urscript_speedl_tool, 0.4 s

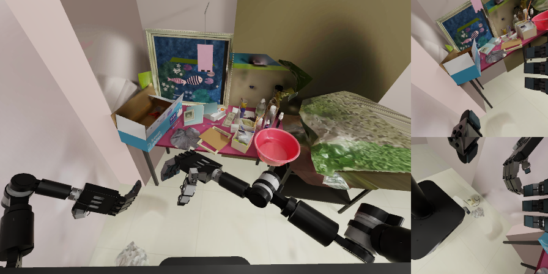R -97 682 346, -24 85 -48, 25 -42 -87, 114, tips -112 -40 144, -161 -173 131, -136 -195 131, -109 -214 123. L -427 789 418, -30 34 89, 95 7 30, 114, tips -111 41 144, -161 174 130, -136 197 130, -109 215 122. Base. Camera 1049, 0 74 68, 100 0 0

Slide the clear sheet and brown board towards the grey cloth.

speedl(in_tool([0.067, 0.021, 0.051, -0.11, 0.65, 0.22]), a=5) # right
rq_move(0) # right
set_thumb([0.000, 0.000, 0.000]) # right
set_index([0.000, 0.000, 0.000]) # right
set_middle([0.000, 0.000, 0.000]) # right
set_ring([0.000, 0.000, 0.000]) # right
speedl(in_tool([0.000, 0.000, 0.000, 0.00, 0.00, 0.00]), a=5) # left
rq_move(0) # left
set_thumb([0.000, 0.000, 0.000]) # left
set_index([0.000, 0.000, 0.000]) # left
set_middle([0.000, 0.000, 0.000]) # left
set_ring([0.000, 0.000, 0.000]) # left
set_base([0.000, 0.000, 0.000])
